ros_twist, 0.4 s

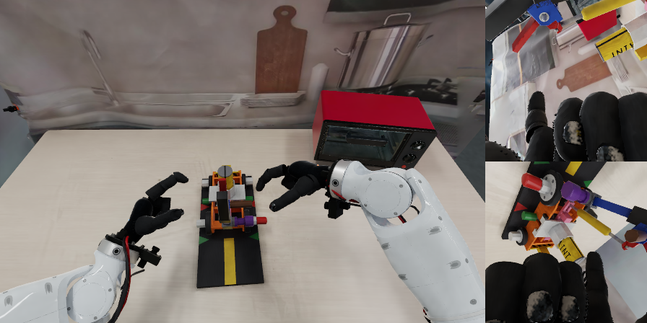R 432 -71 208, -44 80 -40, -89 -32 33, 58, tips -28 -116 198, -19 -198 197, -4 -127 90, 6 -125 86, 10 -127 69. L 408 115 243, 3 -97 25, 100 3 1, 62, tips -49 119 192, -40 194 188, -11 134 94, -1 132 79, 10 126 67. Camera 93 -15 699, 68 1 -73, 0 -100 -2

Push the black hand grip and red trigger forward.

right_twist: {linear: {x: -0.001, y: -0.031, z: 0.005}, angular: {x: 0.00, y: 0.00, z: 0.00}}
right_gripper: {position: 0.060}
right_thumb: {thumb_x: 0.000, thumb_y: 0.000, thumb_z: 0.000}
right_index: {index_x: 0.000, index_y: 0.000, index_z: 0.000}
right_middle: {middle_x: 0.000, middle_y: 0.000, middle_z: 0.000}
right_ring: {ring_x: 0.000, ring_y: 0.000, ring_z: 0.000}
right_little: {little_x: 0.000, little_y: 0.000, little_z: 0.000}
left_twist: {linear: {x: 0.000, y: 0.000, z: 0.000}, angular: {x: 0.00, y: 0.00, z: 0.00}}
left_gripper: {position: 0.064}
left_thumb: {thumb_x: 0.000, thumb_y: 0.000, thumb_z: 0.000}
left_index: {index_x: 0.000, index_y: 0.000, index_z: 0.000}
left_middle: {middle_x: 0.000, middle_y: 0.000, middle_z: 0.000}
left_ring: {ring_x: 0.000, ring_y: 0.000, ring_z: 0.000}
left_little: {little_x: 0.000, little_y: 0.000, little_z: 0.000}
